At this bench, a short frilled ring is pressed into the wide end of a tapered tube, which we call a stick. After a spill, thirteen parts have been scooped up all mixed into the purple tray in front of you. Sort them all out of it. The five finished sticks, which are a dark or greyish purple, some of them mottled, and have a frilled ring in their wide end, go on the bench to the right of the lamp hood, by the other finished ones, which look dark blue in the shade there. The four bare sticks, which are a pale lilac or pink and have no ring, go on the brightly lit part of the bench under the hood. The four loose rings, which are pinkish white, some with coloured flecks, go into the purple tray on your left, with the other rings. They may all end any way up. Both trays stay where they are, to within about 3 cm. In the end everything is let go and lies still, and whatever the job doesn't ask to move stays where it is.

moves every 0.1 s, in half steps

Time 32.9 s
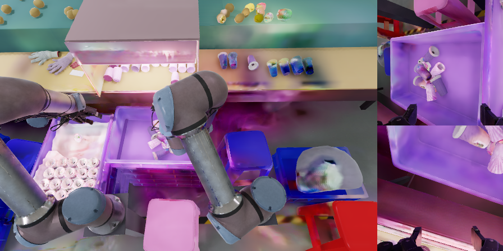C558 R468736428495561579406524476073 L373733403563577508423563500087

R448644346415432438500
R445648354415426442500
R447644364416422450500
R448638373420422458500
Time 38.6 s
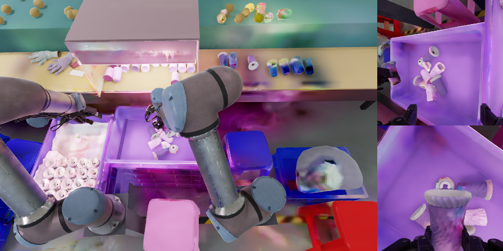C558 R461758407498600507415502447042 L373733403563577508423563500087

R500496500
hold
hold
hold
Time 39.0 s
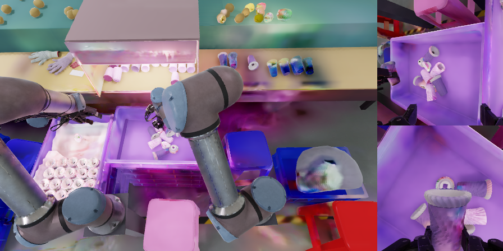C558 R461757407498600507415502447042 L373733403563577508423563500087

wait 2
R518492498500502500490
R537480495
R577456493500508500490
R611434490500512500490
R648414488500518502490
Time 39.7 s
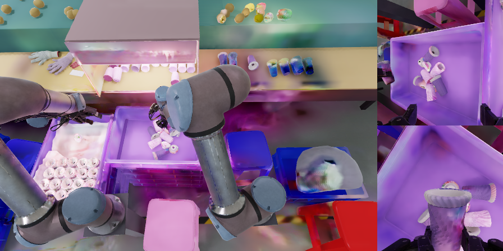C558 R468753406498600507414502449042 L373733403563577508423563500087

R672400484500520502490
R690392484500522502490
R698386485500524502490
R704386491500524500490
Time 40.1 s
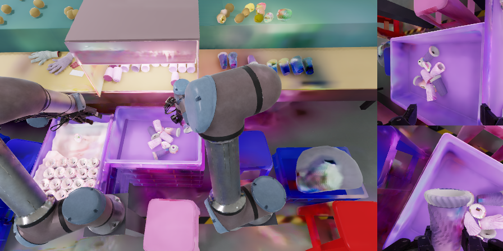C558 R490740405498600508410502457042 L373733403563577508423563500087

R707388497500524500490
R710390510500524500490
R711394522500524502490
R709398538500524502490
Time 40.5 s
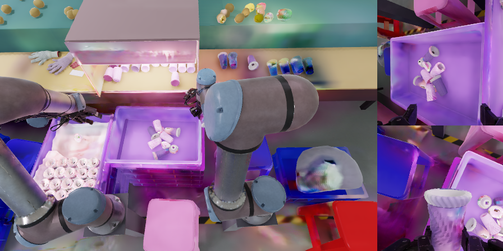C558 R512728406499600508406502465042 L373733403563577508423563500087

R708404550502524502490
R706410570502524502490
R703416587502522502490
R697426609502522502490
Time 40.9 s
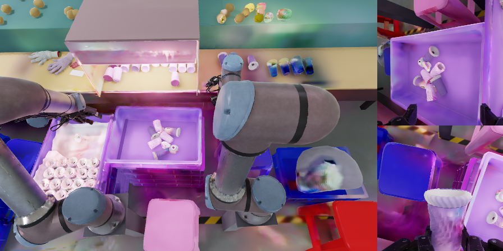C558 R540716414499600509403501476042 L373733403563577508423563500087

R691434625500520502490
R670448631500518500490
R652462633500516500490
R621474620500514500490
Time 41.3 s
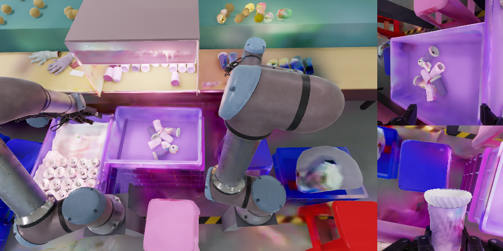C558 R560709429499600509401501483042 L373733403563577508423563500087

R597484606500512500490
R585490604500510502490
R582494606500510502490
R592500627500510502490
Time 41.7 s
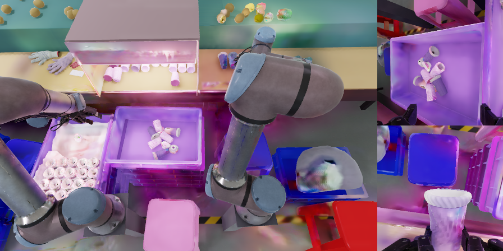C558 R570707440500600509401501487042 L373733403563577508423563500087

R603502646500512502490
R608510655500512502490
R610518657500512502490
R605530646500512502490
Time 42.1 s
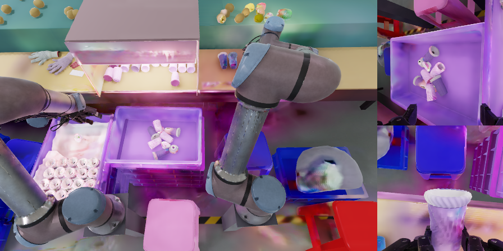C558 R584707460499600510400500492042 L373733403563577508423563500087

R598540636500510500490
R580558612500510500490 L522510498493492505500
R566572591500508500490 L545520494487484509500
R545580560 L587540490476470516500
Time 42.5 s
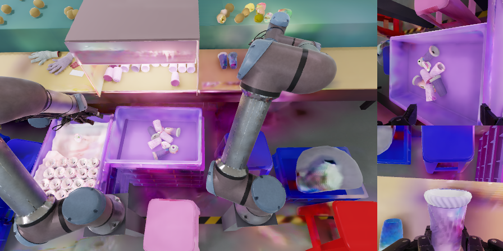C558 R593712473500600510400500496042 L374734403562578508422563498087

R528582539 L624556488468458521500
R516574522 L656572483461448528500
R509564511 L679582481459438532500
R505546507 L693588478459432534500
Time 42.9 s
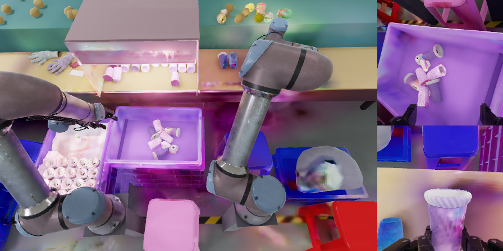C558 R596721478500600510400500497042 L389741401553584506419553476087

R502532502 L699590477458428536500
R502520500500500500524 L703594475460424536500
R500512498500500500524 L703596475464422537500
R500494498500500500524 L705596475468420539500
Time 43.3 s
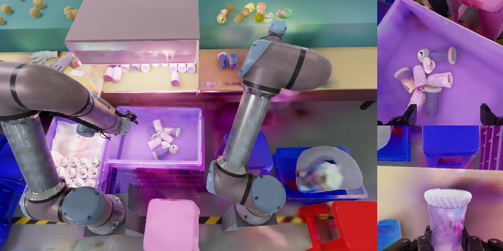C558 R597724478500599510400500497044 L417753399536593504426531440087

R500478496500500502524 L705596475470418539500
R499448492498500502519 L705596473474418540500
R499416488 L705596473478416540500
R484390476 L699592477482418539500
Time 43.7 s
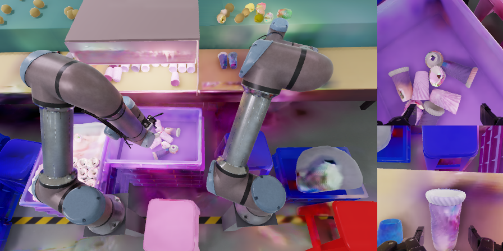C558 R596720477499600509400500497066 L441764396519598502447512416087

R469372463 L695590478486422539500
R458388456 L669578480491432533500
R448410451 L644568481493442529500
R457442462 L600548485496460520500
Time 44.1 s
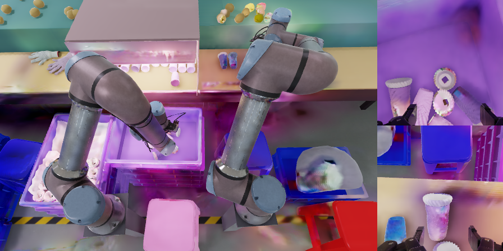C558 R593707473499600509400500497066 L462774394504600500473501404087

R470466473 L563530490499474514500
R481482484 L533518495499486508500
R491490493 L516510498500494504500
R494494495 L506506499
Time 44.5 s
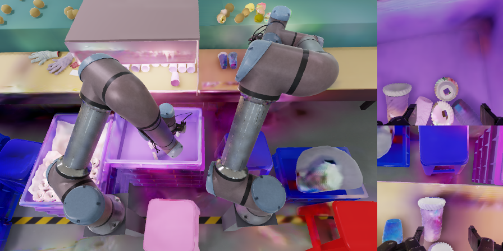C558 R590704470499600509400500497066 L468776393500600500481500402087

R496496498 L502504498
R496496498
R498498500
hold
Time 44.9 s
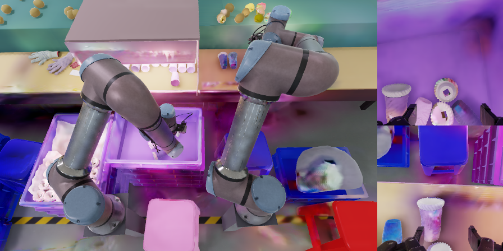C558 R589703470499600509400500497066 L468777393500600500481500402087

hold
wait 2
R481508484502500504522 L500520500498502500500
R463516466501500510522 L500540500498506500500
R426532435500500520522 L500566498496508500500
